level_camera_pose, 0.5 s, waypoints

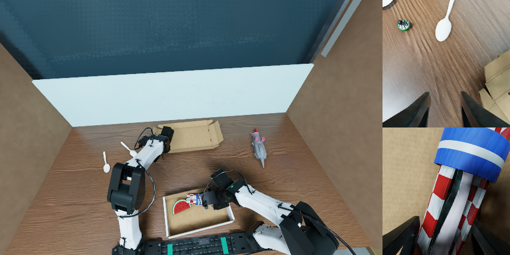R 83 838 237, -36 93 10, -26 -21 94, 49. L -243 760 459, -56 77 30, 44 -2 90, 31. Camera 872, -2 76 65, 100 2 0
R521709309464593510474479594049 L439690365444577530544498590031

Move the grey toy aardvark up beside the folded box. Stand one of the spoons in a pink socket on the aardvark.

R519689313458589518475469592049 L425696370439572533551504586030
